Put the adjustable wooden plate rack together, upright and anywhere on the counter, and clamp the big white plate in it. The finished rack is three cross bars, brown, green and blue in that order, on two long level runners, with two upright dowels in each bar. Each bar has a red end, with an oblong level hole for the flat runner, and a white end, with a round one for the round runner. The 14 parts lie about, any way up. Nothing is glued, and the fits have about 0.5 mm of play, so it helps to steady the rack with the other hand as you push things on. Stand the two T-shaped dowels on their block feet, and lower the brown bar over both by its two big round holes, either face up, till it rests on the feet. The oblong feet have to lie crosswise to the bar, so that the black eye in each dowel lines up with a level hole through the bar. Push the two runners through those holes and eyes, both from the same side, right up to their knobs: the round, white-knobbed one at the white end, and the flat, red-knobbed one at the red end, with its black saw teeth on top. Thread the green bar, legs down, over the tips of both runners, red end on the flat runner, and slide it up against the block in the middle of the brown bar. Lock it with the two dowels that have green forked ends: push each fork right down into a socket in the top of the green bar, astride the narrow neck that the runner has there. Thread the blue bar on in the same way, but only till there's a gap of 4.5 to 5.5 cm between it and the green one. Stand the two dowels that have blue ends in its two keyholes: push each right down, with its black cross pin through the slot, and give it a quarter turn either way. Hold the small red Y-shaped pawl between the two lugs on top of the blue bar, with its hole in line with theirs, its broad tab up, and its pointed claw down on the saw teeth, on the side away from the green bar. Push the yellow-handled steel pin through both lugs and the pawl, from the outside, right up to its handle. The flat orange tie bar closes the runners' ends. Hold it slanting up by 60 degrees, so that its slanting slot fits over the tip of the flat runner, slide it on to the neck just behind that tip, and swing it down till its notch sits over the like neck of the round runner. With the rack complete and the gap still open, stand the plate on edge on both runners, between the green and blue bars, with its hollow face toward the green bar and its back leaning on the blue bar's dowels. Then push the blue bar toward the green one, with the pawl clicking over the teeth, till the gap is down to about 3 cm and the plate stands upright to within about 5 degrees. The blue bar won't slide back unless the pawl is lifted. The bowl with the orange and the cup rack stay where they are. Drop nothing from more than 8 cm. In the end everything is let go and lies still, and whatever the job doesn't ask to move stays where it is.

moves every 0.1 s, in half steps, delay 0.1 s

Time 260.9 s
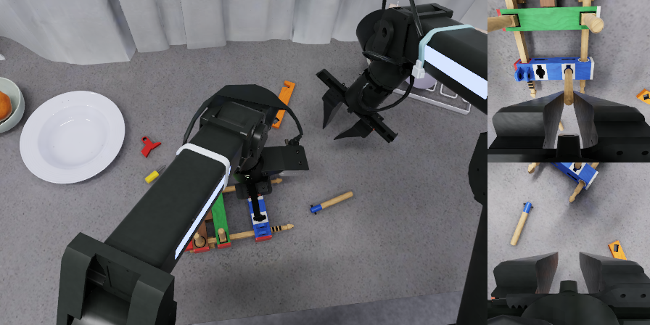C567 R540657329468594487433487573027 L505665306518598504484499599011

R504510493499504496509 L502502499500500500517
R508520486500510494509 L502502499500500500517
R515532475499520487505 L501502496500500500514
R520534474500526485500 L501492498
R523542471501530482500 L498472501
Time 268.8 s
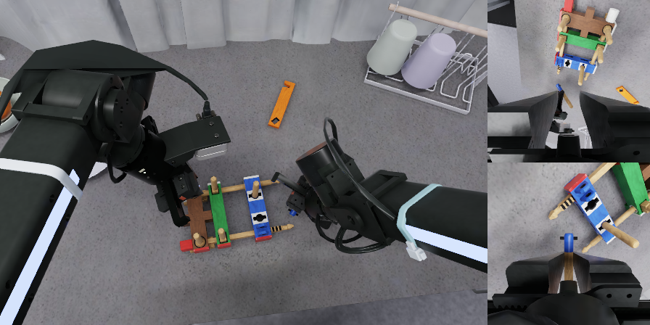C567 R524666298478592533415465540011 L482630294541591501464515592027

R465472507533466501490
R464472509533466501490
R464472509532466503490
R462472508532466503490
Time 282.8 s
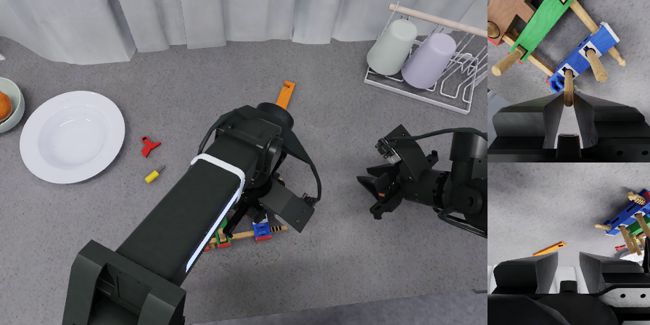C567 R553656310445571544424479438027 L506665293515599491558499582011

L501504498
L502504501
L502506501
L501504498
L500504500
L502504501
hold
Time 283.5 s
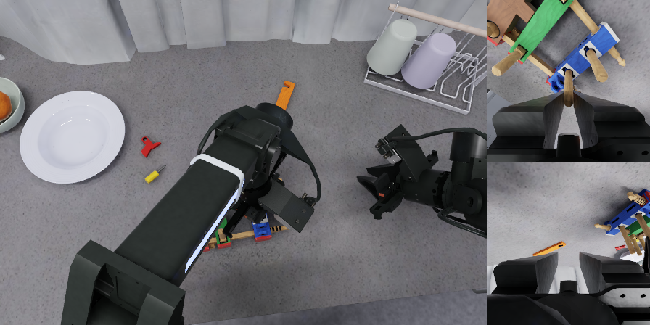C567 R553656310445571544424479438027 L506665293515598491558498582011

hold
L500502500500492500490
L500502500500484500490
L500502500500472500490
L500502500498464499490
L500502500498458499490
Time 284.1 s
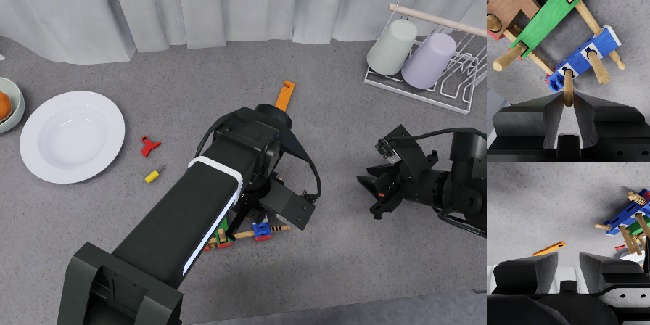C567 R553656310445571544424479438027 L506665293516598494546498589011

L500502500498456499490
L500502500500454500490
L500502500500454500490
L500502500498454499490
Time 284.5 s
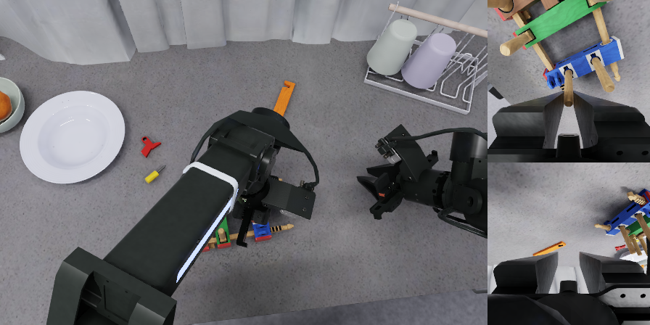C567 R553656310445571544424479438027 L507665293518598498521498598011

L499502502498456499490
L500502500500456500490
L500502500499454502490
L500502500499454502490
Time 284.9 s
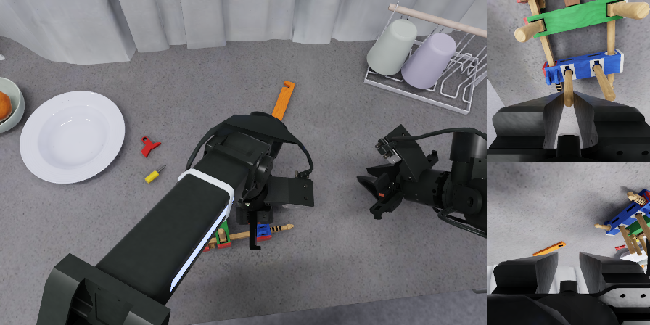C567 R553656310445571544424479438027 L507665294518598502495499600011

L500502500500456500490
L498502501500456500490
L499502502500454500490
L500502500499454502490
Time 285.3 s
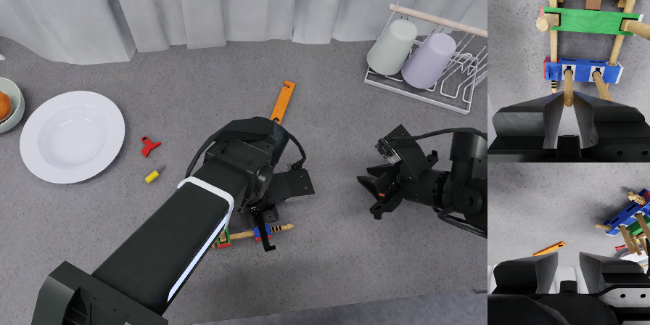C567 R553656310445571544424479438027 L507665294517598507469499595011

L500502500499454502490
L500502500500454500490
L498502501500454500490
L499502502500456500490
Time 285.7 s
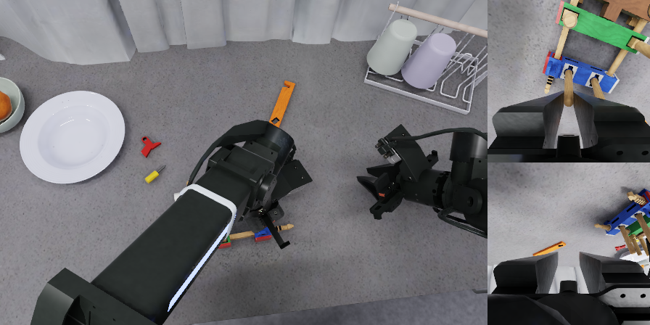C567 R553656310445571544424479438027 L507665295515598511444499583011

L499502502500456500490
L500502500500456500490
L498502499500454500490
L498502501500462500490
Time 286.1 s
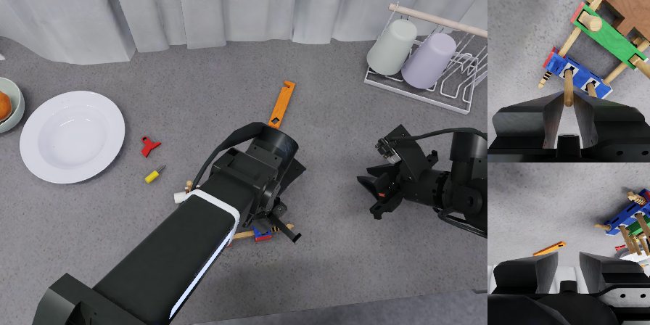C567 R553656310445571544424479438027 L507665295511598514425499566011

L499502502500468500490
L499502502500480500490
L499502502500490500490
hold
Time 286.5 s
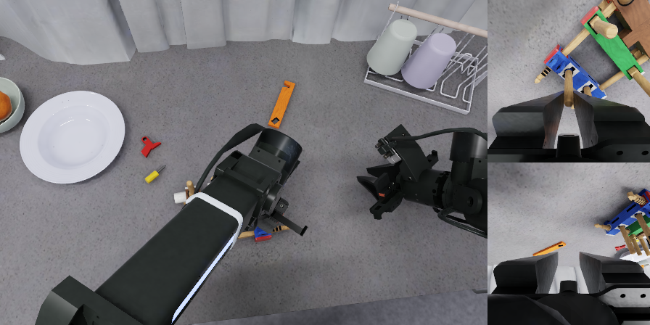C567 R553656310445571544424479438027 L507665295510598515417500556011

hold
hold
L500502500502498501517
L500502500502498501517
L498500501501500502514
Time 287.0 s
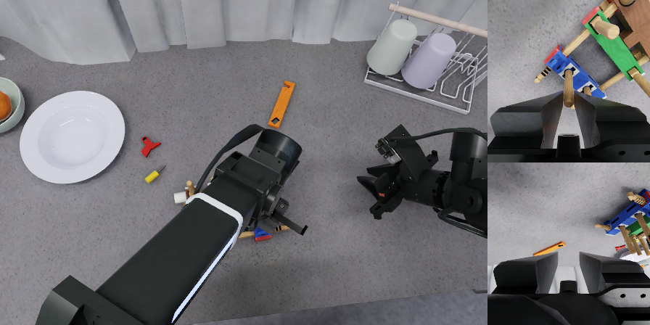C567 R553656310445571544424479438027 L507667294509599514417500555025

L500490506
L500490506
L499494504
L499494504
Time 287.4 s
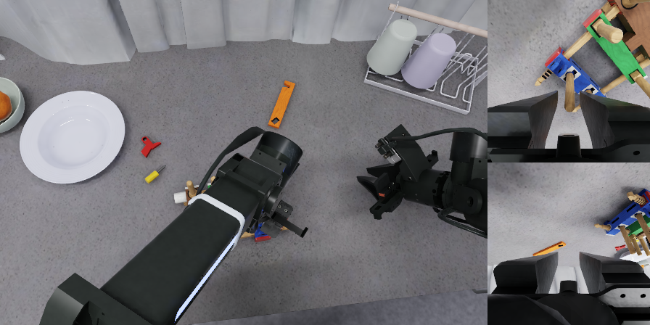C567 R553656310445571544424479438027 L507667295509599514417500555027

L499494504
L499496502
L499484498
L497470495
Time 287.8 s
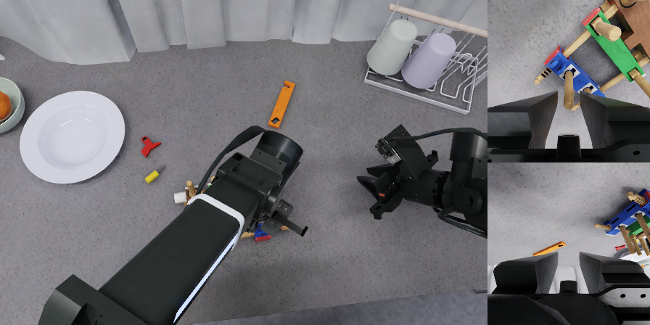C567 R553656310445571544424479438027 L507665295509598515417499555027

L492458500500504500510
L488454505501508502510
L481462516502518507506
L476470527504526509500
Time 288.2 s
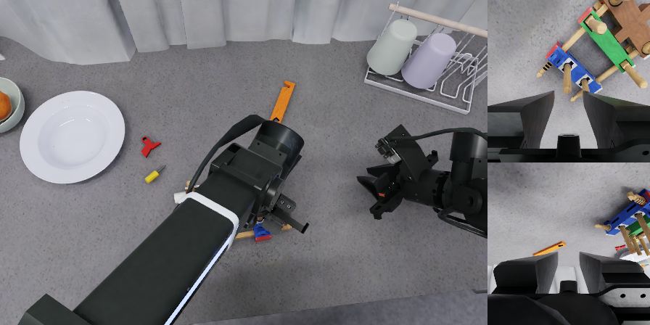C567 R553656310445571544424479438027 L506657296509598516420498559036

L469486537506534514500
L468500541506540516500
L465510542505542518500
L465510544503542518500
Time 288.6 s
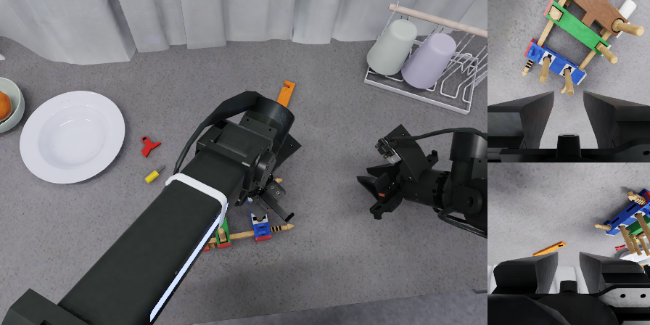C567 R553656310445571544424479438027 L500654304505598520435488575037

L462512546503542518500
L463514544503542518500
L462516541503544519500
L462516539501544519500
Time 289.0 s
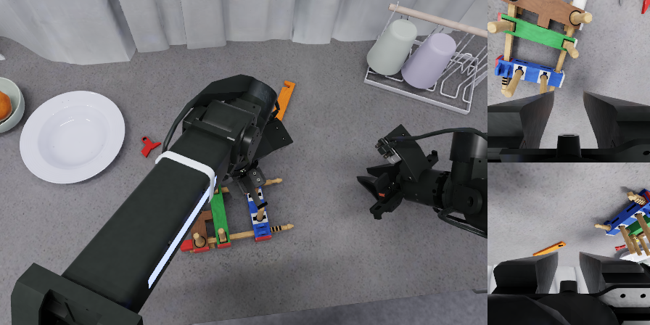C567 R553656310445571544424479438027 L494655313500597523458479588037

L458520538499542518500
L456522538499542518500
L457524536499542520500
L457524534499542520500
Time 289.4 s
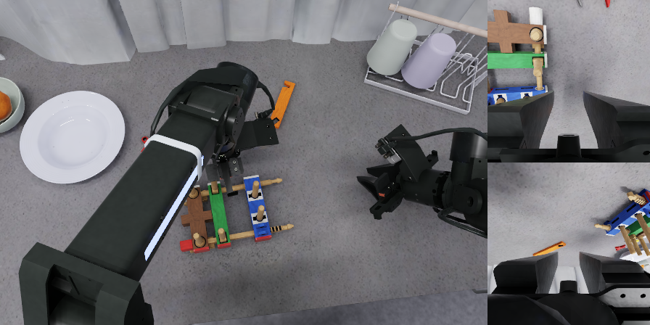C567 R553656310445571544424479438027 L486658321495597525484474595037

L456526531497542520500
L454528533497542520500
L452532530495542519500
L453534528495542519500
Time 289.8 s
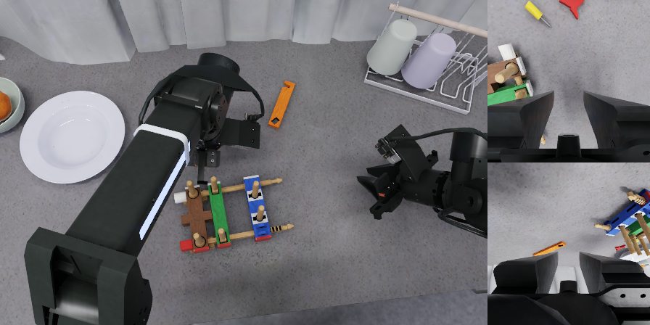C567 R553656310445571544424479438027 L477662327490596527511474596037

L451536526492542521500
L451536528492542521500
L450538523492542521500
L449540521490542520500
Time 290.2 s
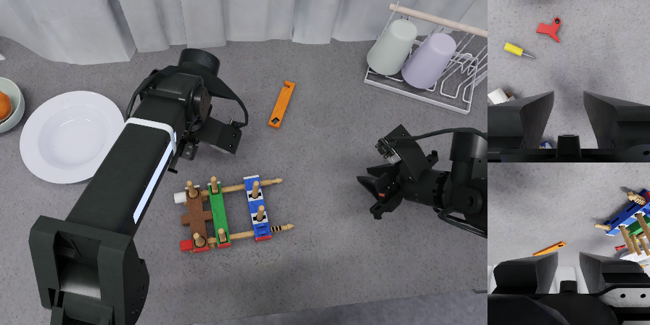C567 R553656310445571544424479438027 L467667332485595527538480590037

L449540521490542520500
L452540518491538518500
L466532509492528514500
L476528506493522510500
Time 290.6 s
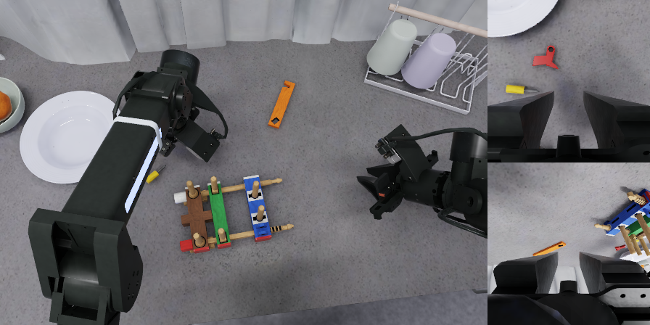C567 R553656310445571544424479438027 L458672336480594528558489580037

L478528504492520508500
L478530504492518508500
L479528500492514506500
L486522498493510504500
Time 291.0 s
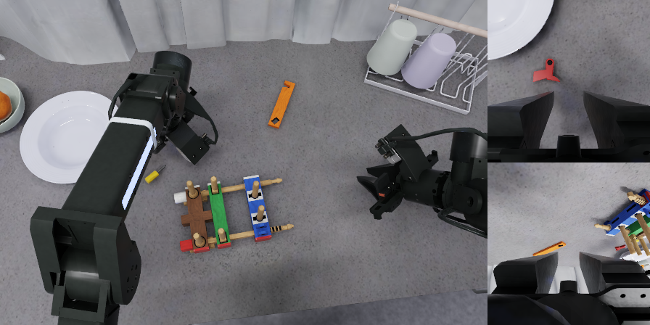C567 R553656310445571544424479438027 L454675338479594528567493574037

L490520497495508505500
L488522497495508505500
L485526496493510504500
L485528496493510504500
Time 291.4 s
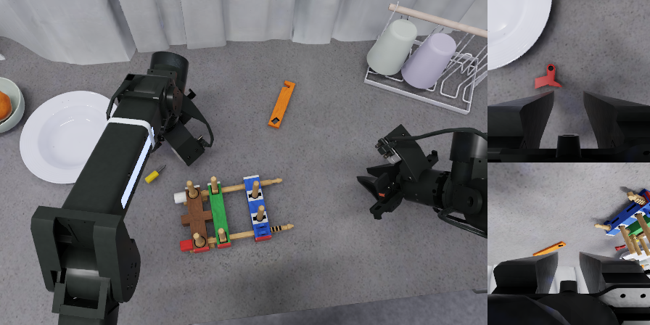C567 R553656310445571544424479438027 L452676339478593528571495570037

L487522494493506502500
L495516496496504501500
L499514496
L500514494
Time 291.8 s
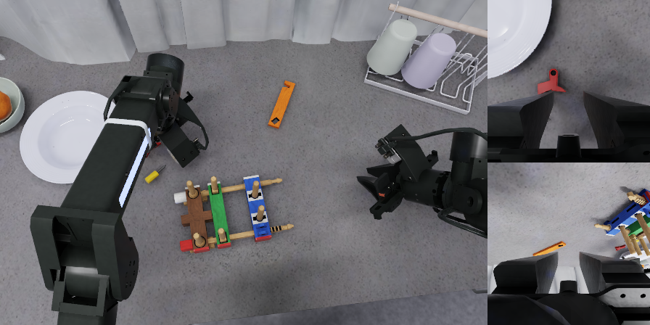C567 R553656310445571544424479438027 L451677339478593528573497568037

L500514494
L498516491
L498512493
L499508496
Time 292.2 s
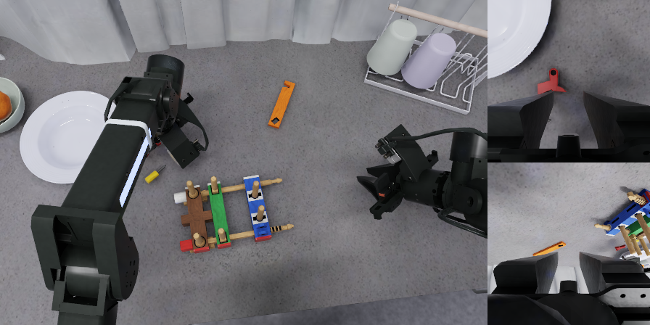C567 R553656310445571544424479438027 L451678338478594527573498568037

hold
hold
hold
L490502497
L483502495
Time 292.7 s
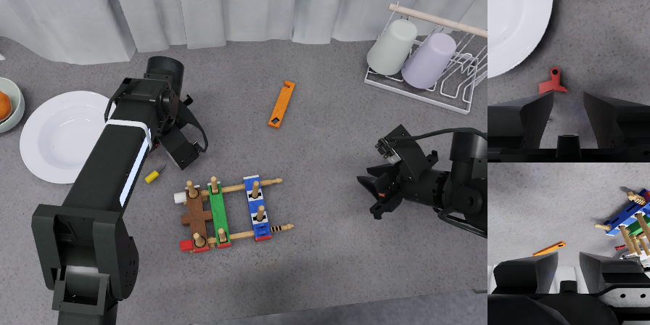C567 R553656310445571544424479438027 L450679338477594526573499568037

L478500496
L487492503
L493490504
L493494502
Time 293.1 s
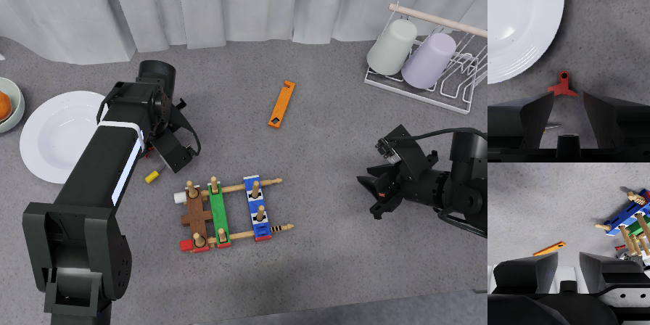C567 R553656310445571544424479438027 L447680336477594525573500569037

L487496501
L484494500
L489492501
L499492504
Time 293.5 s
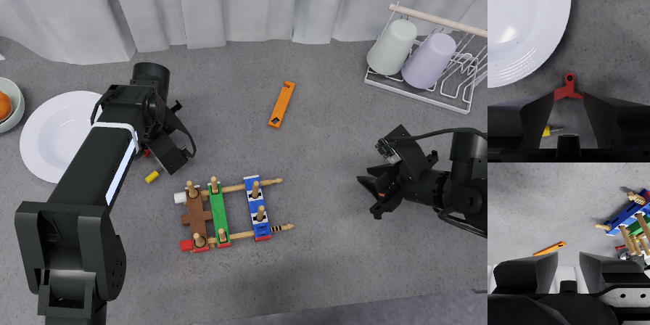C567 R553656310445571544424479438027 L444681336477594525573500569037

L503492505
L503494503
L503492503
L503492503
L503494503
hold
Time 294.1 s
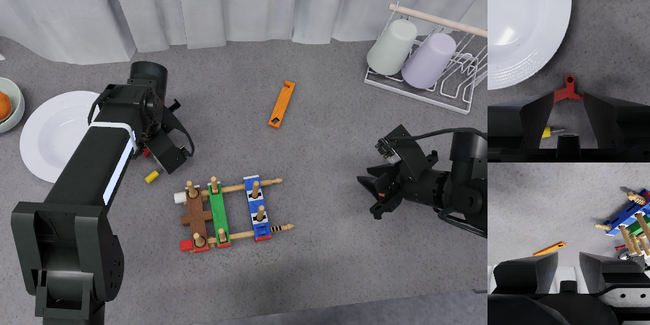C567 R553656310445571544424479438027 L444680336477594526573499568037

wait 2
L498502501
L498504501
L497510503
L495514505
L495518505
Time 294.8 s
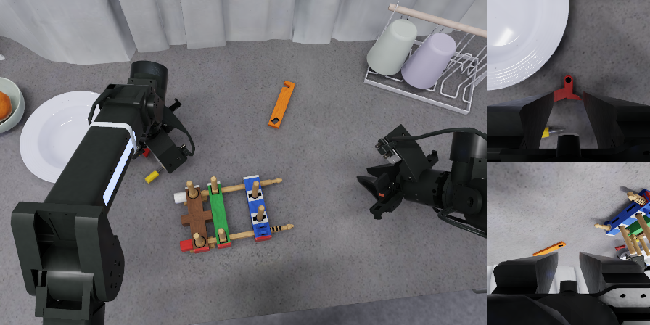C567 R553656310445571544424479438027 L444680337478594527573498568037

L493520504
L493520504
L493520504
L493520504
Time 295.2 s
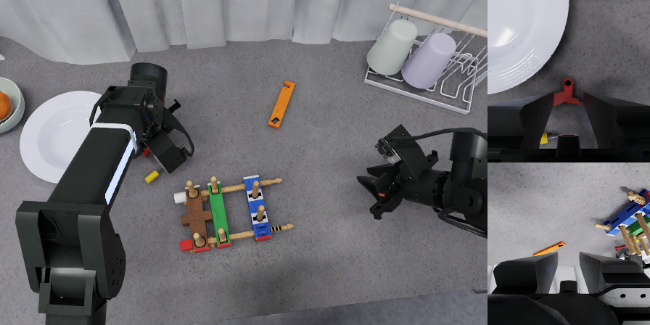C567 R553656310445571544424479438027 L444683338478594526573498568037

L495520505
L495520505
L493520502
L493520502
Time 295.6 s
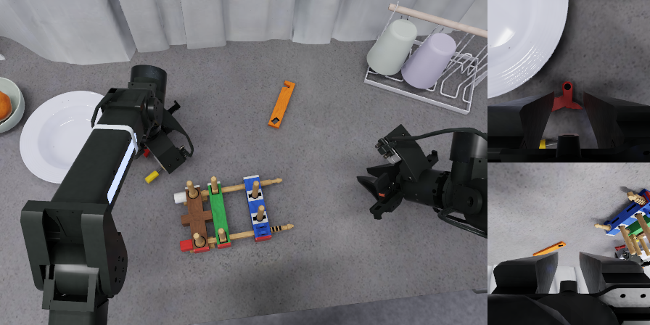C567 R553656310445571544424479438027 L443686338478594526573498568037

L493520504
L495518503
L496516501
L498514501
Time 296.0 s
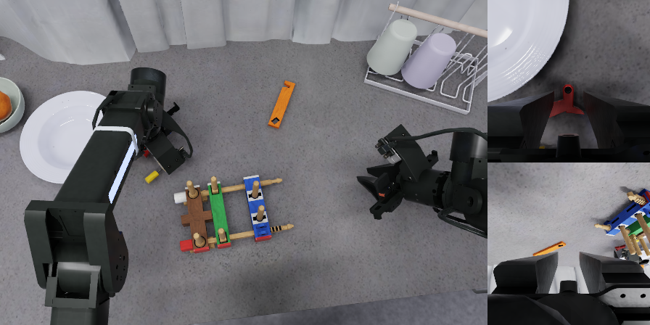C567 R553656310445571544424479438027 L442688339478594526573498568037

L498514501
L496516499
L496514499
L496516499
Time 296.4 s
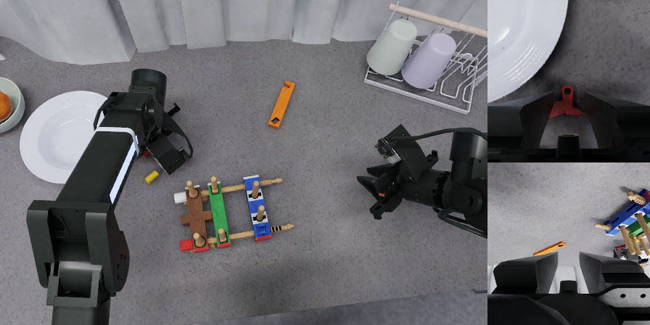C567 R553656310445571544424479438027 L442689339478594527573498568037

L497516497
L500500500
hold
hold
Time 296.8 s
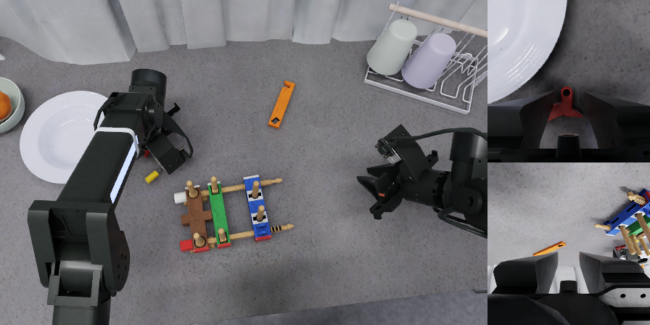C567 R553656310445571544424479438027 L442688340478594527573498568037

L499508496
L499508496
L497508495
L496506493
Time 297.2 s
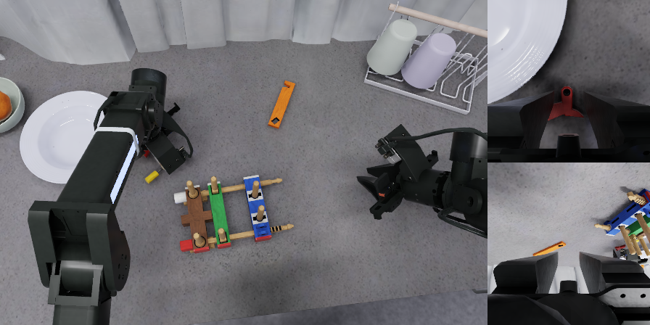C567 R553656310445571544424479438027 L442689339478594526573498568037

L496504493
L497504495
L497504495499500502463
L497504495499500502463
